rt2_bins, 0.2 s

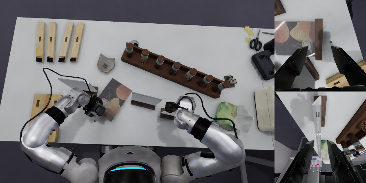R 201 -230 185, -7 -29 -95, 97 -23 0, 29. L 228 146 90, -20 -23 -95, -84 54 4, 55. Camera 155 2 849, 20 -5 -98, -2 -100 5

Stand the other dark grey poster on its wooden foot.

0 128 128 129 129 128 128 157 128 128 128 128 128 128 87
